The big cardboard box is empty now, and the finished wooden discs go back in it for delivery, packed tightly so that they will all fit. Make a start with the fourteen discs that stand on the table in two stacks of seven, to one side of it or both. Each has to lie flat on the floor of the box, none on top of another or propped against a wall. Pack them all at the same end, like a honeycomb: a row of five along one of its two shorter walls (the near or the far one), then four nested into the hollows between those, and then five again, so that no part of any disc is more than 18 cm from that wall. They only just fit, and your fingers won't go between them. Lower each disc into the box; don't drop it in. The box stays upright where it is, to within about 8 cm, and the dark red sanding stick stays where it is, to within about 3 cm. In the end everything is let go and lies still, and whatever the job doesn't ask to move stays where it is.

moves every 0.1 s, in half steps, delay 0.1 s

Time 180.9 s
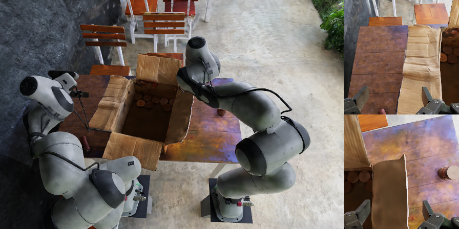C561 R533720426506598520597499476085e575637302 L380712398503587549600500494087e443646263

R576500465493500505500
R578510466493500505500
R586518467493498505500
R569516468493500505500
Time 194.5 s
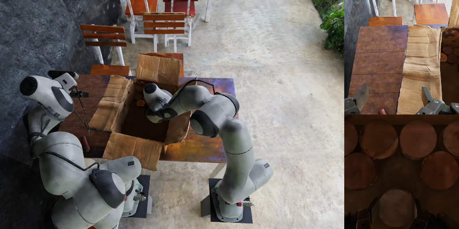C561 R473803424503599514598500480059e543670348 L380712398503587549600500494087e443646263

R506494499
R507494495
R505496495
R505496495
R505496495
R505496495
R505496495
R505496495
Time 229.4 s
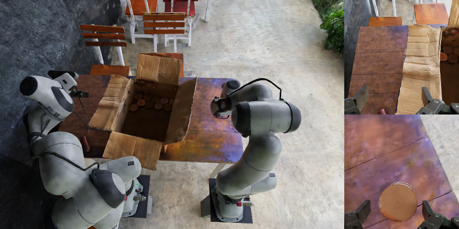C561 R587791428510598519591499458084e579646332 L380712398503587549600500494087e443646263

R507500503
R506502501
hold
R499502496
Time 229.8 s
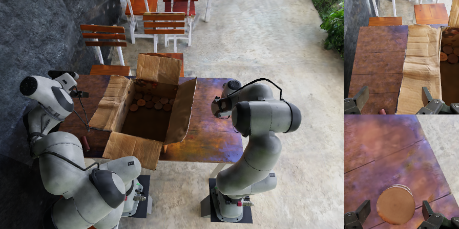C561 R589791428510597520590500457084e580646332 L380712398503587549600500494087e443646263

R494500497
R494500499
R496498499
R496498499
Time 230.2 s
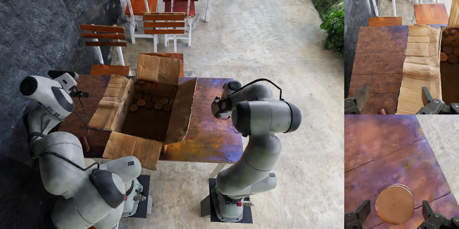C561 R589791428510597521590500456084e579646332 L380712398503587549600500494087e443646263

hold
hold
hold
hold
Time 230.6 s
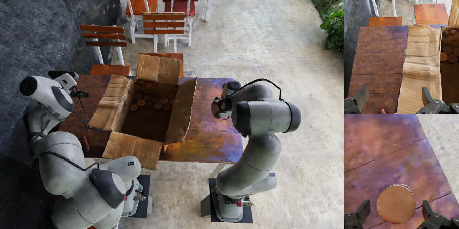C561 R588791428510597521590500456084e579646332 L380712398503587549600500494087e443646263

R500498500498500500460
R500498500498500500460
R500498500498500500460
R500498500498500500474
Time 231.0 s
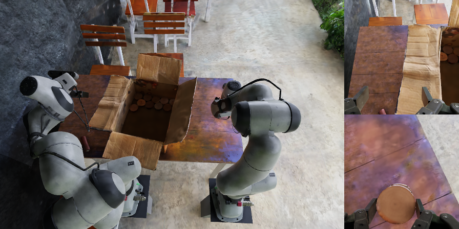C561 R588791428510597521590500456063e579646332 L380712398503587549600500494087e443646263

R500498500498500500479
R500498500498500500479
R500498500498500500479
hold
hold
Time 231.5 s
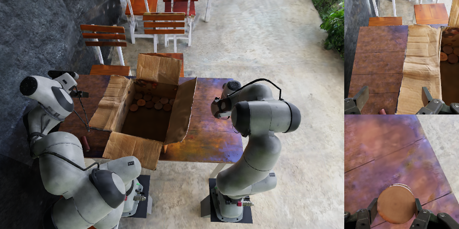C561 R588791428510597520590500456061e579646332 L380712398503587549600500494087e443646263

hold
hold
R492450499
R485402495
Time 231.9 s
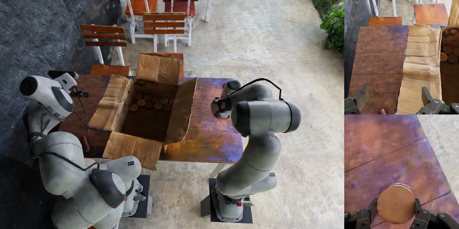C561 R588791428510598520590499456061e579646331 L380712398503587549600500494087e443646263

R471360492502504500490
R462334487504508501490
R451328480504512501490
R447336478504516501490
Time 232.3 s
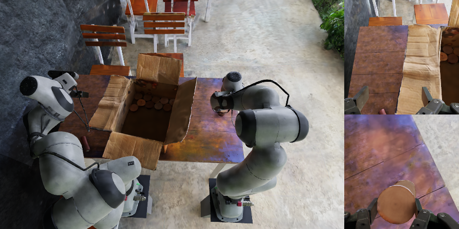C561 R584773428510598519589500454061e580641319 L380712398503587549600500494087e443646263

R443346479502518498490
R440354483503520496490
R433360487503522496490
R428364492503522494490
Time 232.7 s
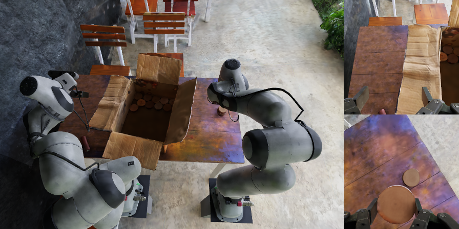C561 R574749424510598517583501445061e581637302 L380712398503587549600500494087e443646263

R420372495503526494490
R411380497503528494490
R412406504503528494490
R415430506503526496490
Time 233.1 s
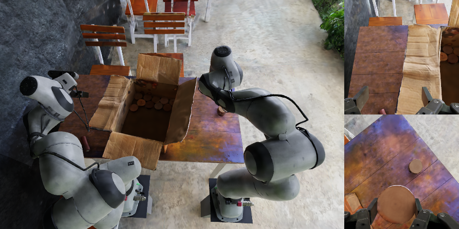C561 R560729421513598516575501434061e580637295 L380712398503587549600500494087e443646263

R421448509501526496490
R442468514501520496490
R435482518501520496490
R426492523500522498490
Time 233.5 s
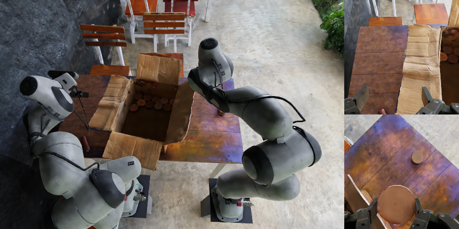C561 R548719418516598515566501425061e578637295 L380712398503587549600500494087e443646263

R412498522500526498490
R425500522500520498490
R423510522500520498490
R421518522501522496490
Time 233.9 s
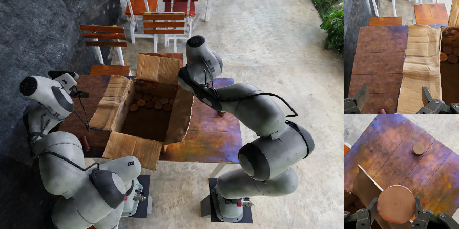C561 R535718418517598512556501417061e575637300 L380712398503587549600500494087e443646263

R413524520501524496490
R426522523501518496490
R428530525501518496490
R430538525501520496490
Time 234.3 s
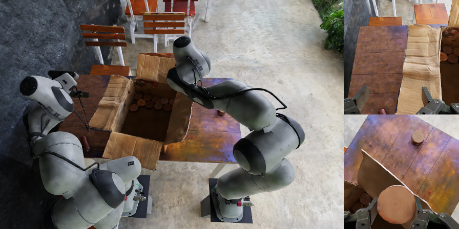C561 R524720416518598510548500412061e572638305 L380712398503587549600500494087e443646263

R424546524501522496490
R436540525503516494490
R437548523503516494490
R437554521503516496490
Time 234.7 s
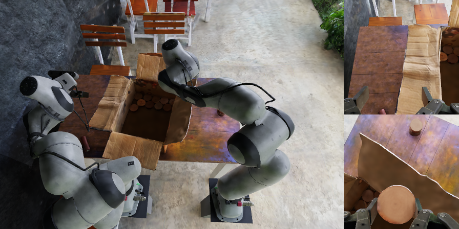C561 R514725416519598507538499408061e568640312 L380712398503587549600500494087e443646263

R432562518503518496490
R443554522503514496490
R441562521503514496490
R441568523504514499490
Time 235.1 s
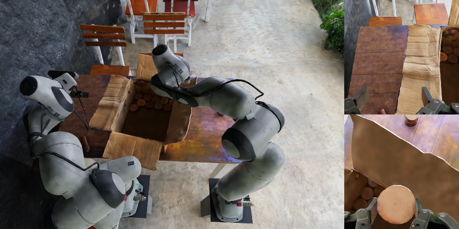C561 R504734414521598505529498404061e564642318 L380712398503587549600500494087e443646263

R437578521504514499490
R447568524504510499490
R447574523504510501490
R447578524506510501490
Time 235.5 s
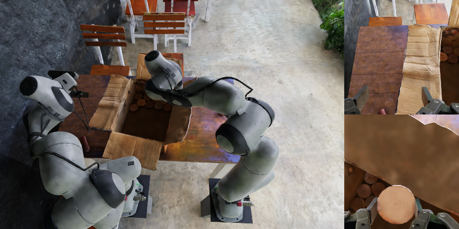C561 R498742413523597502523497403061e560645323 L380712398503587549600500494087e443646263

R445586522506512501490
R453574522506508501490
R454580520506508501490
R455584522506508501490
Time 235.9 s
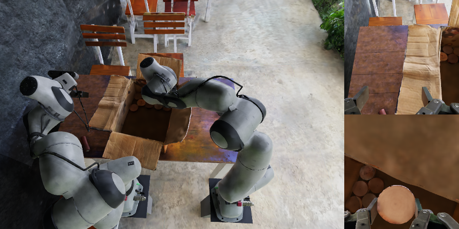C561 R492752412523597501517497401061e556648328 L380712398503587549600500494087e443646263

R455594520506508501490
R461580521506506501490
R463586522506504501490
R467590522506502501490
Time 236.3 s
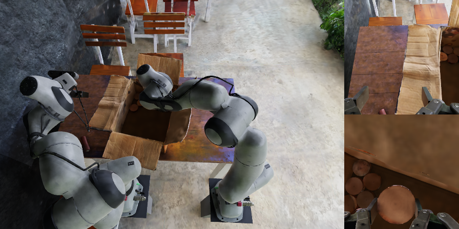C561 R487763411524597500512497401061e552652333 L380712398503587549600500494087e443646263

R467598522506502503490
R471584523
R476590522
R477594522
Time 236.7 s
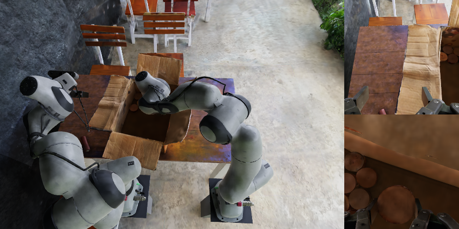C561 R483776410523597500511497401061e548657337 L380712398503587549600500494087e443646263

R477600522506500501490
R478588520
R480582521
R483572523506498503490
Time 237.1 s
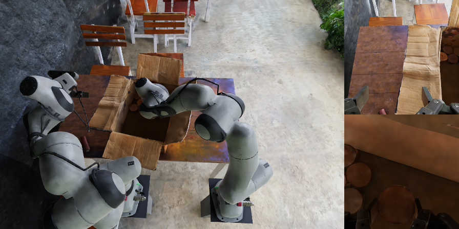C561 R482787410524597500510497401061e545661341 L380712398503587549600500494087e443646263

R485564524506498503490
R490556522506498503490
R490550522506498503490
R488544520506498503490
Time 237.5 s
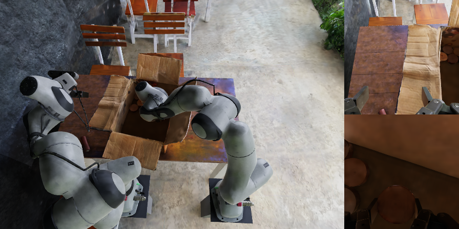C561 R481794410524597500510497401061e543665343 L380712398503587549600500494087e443646263

R488540520506500503490
R488538520506500503490
R490536520506498503490
R490538519506498501490
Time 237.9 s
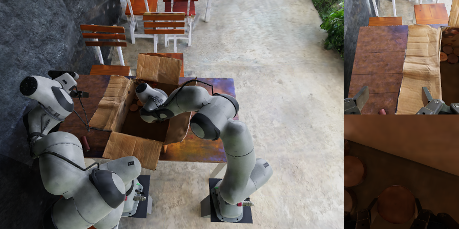C561 R481798410524597500510497401061e542667344 L380712398503587549600500494087e443646263

R490534519506498501490
R490528519506498503490
R488524518506498503490
R490520519506498503490
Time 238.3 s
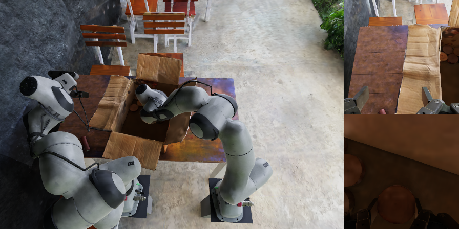C561 R481800410524597500510497401061e541668345 L380712398503587549600500494087e443646263

R492518519506498503490
R492518519506500503490
R493518515
R496514509
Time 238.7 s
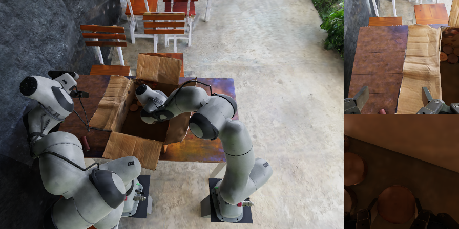C561 R480801412523597502511499401061e541668345 L380712398503587549600500494087e443646263

R497506506
hold
R500496502
R502496500
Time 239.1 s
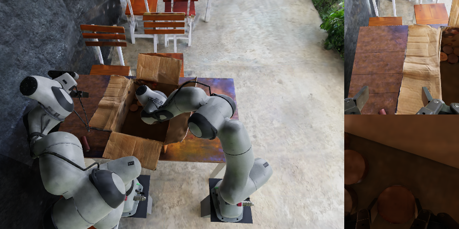C561 R479803413523597502511500401061e540670346 L380712398503587549600500494087e443646263

R502496498
R503498496
R503498496
R503498496
R503498496
R503498496
R503498496
R503498496500500500516
R503498496500500500516
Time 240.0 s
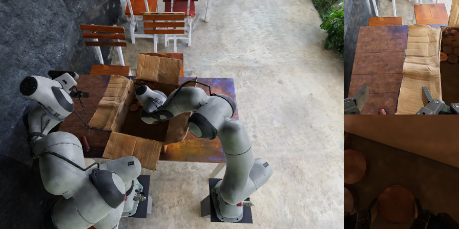C561 R479803413523597502510500401061e540670346 L380712398503587549600500494087e443646263

R503498496500500500516
R503498496500500500509
R505498497
R503498496
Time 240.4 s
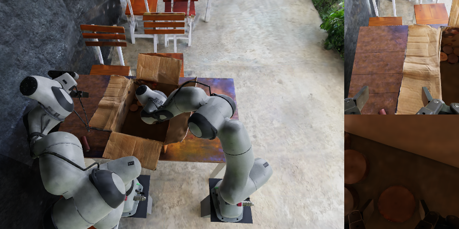C561 R479802413523597502510500401076e540670346 L380712398503587549600500494087e443646263

R503498496
R503498496
hold
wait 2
R469498500499498504500
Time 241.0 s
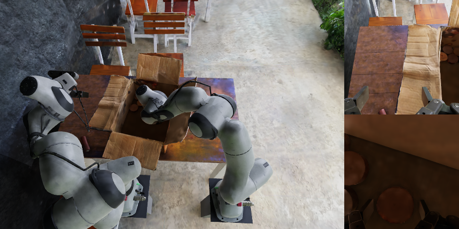C561 R480802413523597502510500401077e541669346 L380712398503587549600500494087e443646263

R437498500499498506500
R433498501499500506500
R416500504499500508500
R405506506497502507500
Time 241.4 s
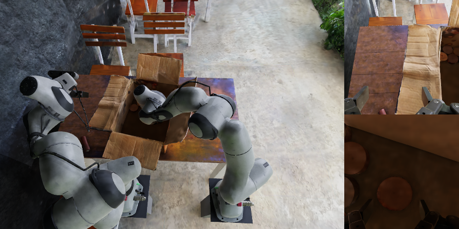C561 R474800412520598503512501401077e540670346 L380712398503587549600500494087e443646263

R416512504495502505500
R459522500494502499500
R507532497495504495500
R519530497495504495460
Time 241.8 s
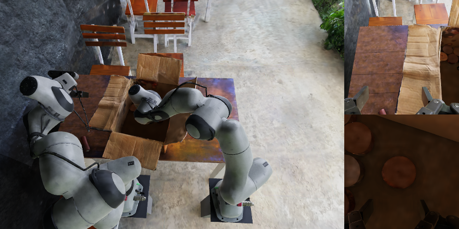C561 R467800412518598504512502401077e538672346 L380712398503587549600500494087e443646263

R514522499495504495460
R504516499496502497460
R496512497496502499474
R496512497496502499490
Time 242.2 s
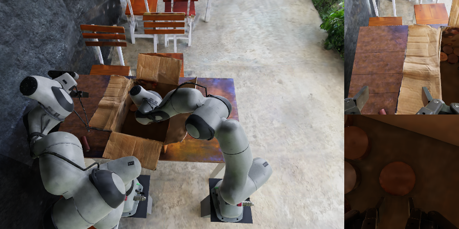C561 R469801412519598503512501401035e538673346 L380712398503587549600500494087e443646263

R496512497
R496512497
R494508499
R492504500
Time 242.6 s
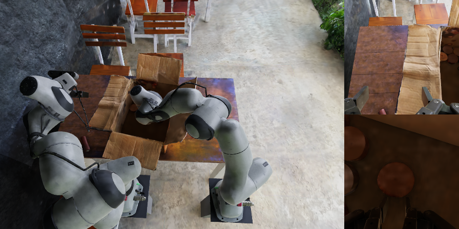C561 R470803411520598502510500400032e537673347 L380712398503587549600500494087e443646263

R491500502
R493498505
R497498504
hold
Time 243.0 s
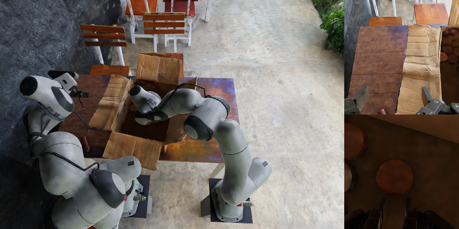C561 R468803411520598502510500400032e536674346 L380712398503587549600500494087e443646263

R528502513501498494500
R553504522500498488500
R574504530501498484500
R581504536503498482500
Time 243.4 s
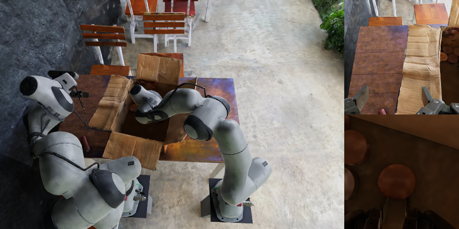C561 R474803414524597501510499400032e537674347 L380712398503587549600500494087e443646263

R584502538505498483500
R586500539506496481500
R574498530505496483500
R561498524505496487500
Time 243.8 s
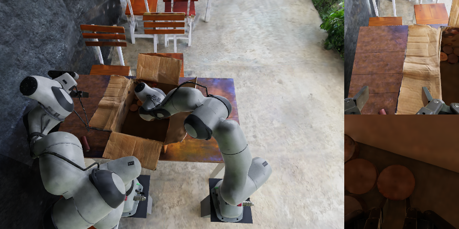C561 R484804419531595501509498400032e537674347 L380712398503587549600500494087e443646263

R544498516504496491500
R532498512505496493500
R525498507505496493500
R520498504505496495500
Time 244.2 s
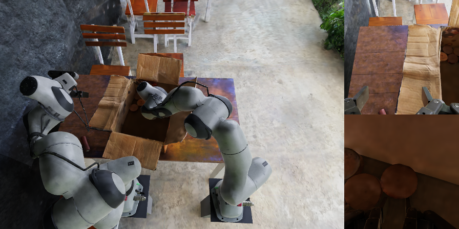C561 R489804421534594501509498400032e538674348 L380712398503587549600500494087e443646263

R500488502504496499536
R482476501504496503536
R481428503504496503535
R490380508504496503521
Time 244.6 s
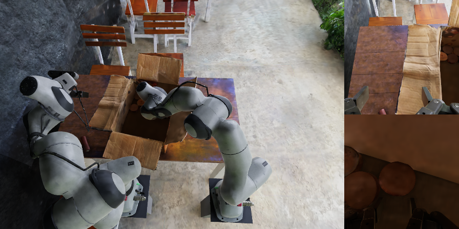C561 R487802421533594502510499400060e538673347 L380712398503587549600500494087e443646263

R504342509502492502508
R515322505501488504500
R524322501499482504500
R535330498499478506500
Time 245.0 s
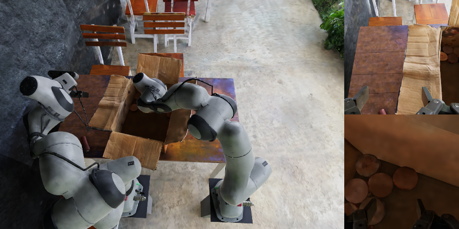C561 R486782424532595504514500401068e541666343 L380712398503587549600500494087e443646263

R547342497499474506500
R558350495499470506500
R573358491497466506506
R583360489497464506506
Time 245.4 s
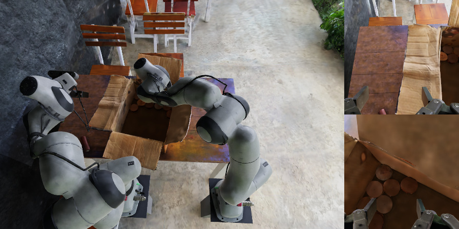C561 R490757427529595508528500404068e548656335 L380712398503587549600500494087e443646263

R600370486497462507509
R613378485497460507500
R632394480499458506506
R643408478499458506500
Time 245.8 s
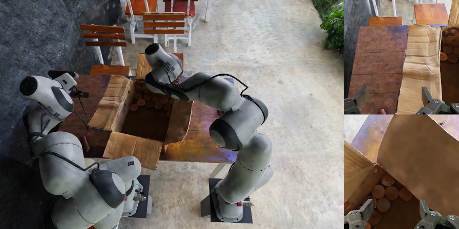C561 R504733429522597511550499413077e560646325 L380712398503587549600500494087e443646263

R637434475499462504506
R625456477501466504500
R612472480501470504500
R581488483503478505500
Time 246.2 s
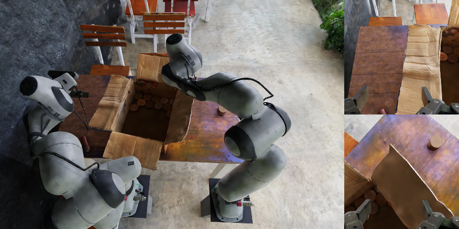C561 R523723427518598512565498424083e569640315 L380712398503587549600500494087e443646263

R580496485503478505500
R584500487503476505500
R598500488503472505500
R584498487504478503500
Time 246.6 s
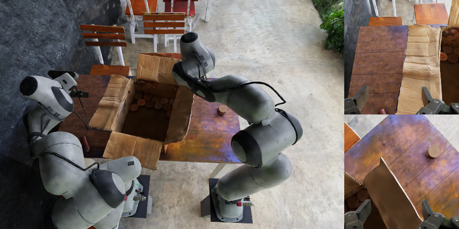C561 R532721427515598512573498432083e573639309 L380712398503587549600500494087e443646263

R586504486504478503500
R586510486504476503500
R594518487503474505500
R582518487504480503500
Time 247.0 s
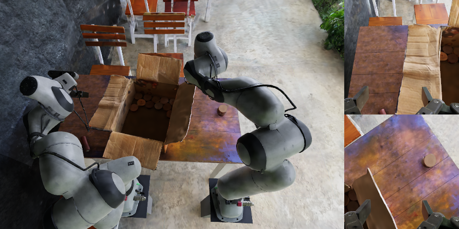C561 R544721427512599512581498442083e576638305 L380712398503587549600500494087e443646263

R582526487504478503500
R578534486504476503500
R584542487504474503500
R572536487504480503500
